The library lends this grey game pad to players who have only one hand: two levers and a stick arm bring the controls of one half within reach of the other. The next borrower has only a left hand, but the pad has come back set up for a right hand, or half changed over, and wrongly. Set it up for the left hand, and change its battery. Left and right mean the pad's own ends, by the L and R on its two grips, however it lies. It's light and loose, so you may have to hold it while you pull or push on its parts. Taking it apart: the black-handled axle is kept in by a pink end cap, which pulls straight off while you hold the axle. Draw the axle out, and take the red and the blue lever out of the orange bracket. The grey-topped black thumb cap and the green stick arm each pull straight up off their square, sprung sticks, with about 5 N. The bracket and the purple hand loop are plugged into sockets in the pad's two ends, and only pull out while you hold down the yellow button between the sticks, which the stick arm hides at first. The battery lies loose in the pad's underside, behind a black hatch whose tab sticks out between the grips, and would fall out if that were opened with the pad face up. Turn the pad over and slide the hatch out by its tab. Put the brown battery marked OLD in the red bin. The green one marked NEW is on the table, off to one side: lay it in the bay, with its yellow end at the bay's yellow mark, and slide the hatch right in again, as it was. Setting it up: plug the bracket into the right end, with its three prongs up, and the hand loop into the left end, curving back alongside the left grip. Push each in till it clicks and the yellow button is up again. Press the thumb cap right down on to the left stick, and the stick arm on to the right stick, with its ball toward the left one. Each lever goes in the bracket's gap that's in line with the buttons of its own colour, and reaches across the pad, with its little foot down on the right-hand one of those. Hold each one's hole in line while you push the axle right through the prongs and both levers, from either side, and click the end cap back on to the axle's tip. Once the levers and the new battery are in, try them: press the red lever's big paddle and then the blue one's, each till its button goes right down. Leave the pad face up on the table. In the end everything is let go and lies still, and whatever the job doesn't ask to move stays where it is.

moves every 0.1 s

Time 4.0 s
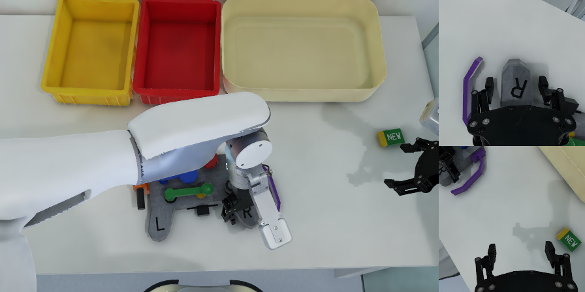C568 R584679316450582529550500586071e626626217 L520709299512597477410501457062e443620285

L500501500500499500460e503494500
L500501499500499500460e503494500
L498500501500500501460
L500500500500500500460
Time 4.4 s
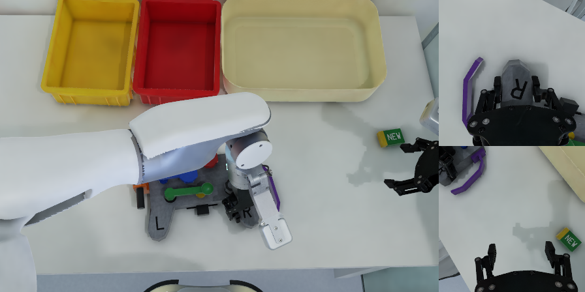C568 R584679316450582529550500586071e626626217 L520709299512597477410500457041e443619285

L500500500500500500460
L500500500500500500460
L504500508499490500490
L509500515499480500490
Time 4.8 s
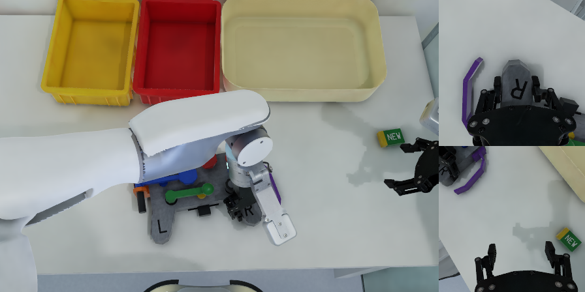C568 R584679316450582529550500586071e626626217 L521709301514596478415500448041e444619285

L509500519500476500490
L509500519500477500490
L507500521500477500490
L506500522500477500490
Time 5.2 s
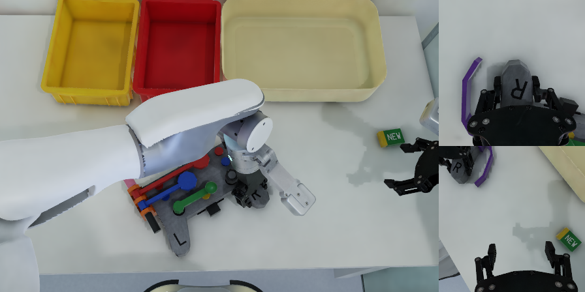C568 R584679316450582529550500586071e626626217 L524709310520597484438500421041e444621285

L504500521500477500490
L502500521500477499490
L499500521500477499490
L496500522500476500490
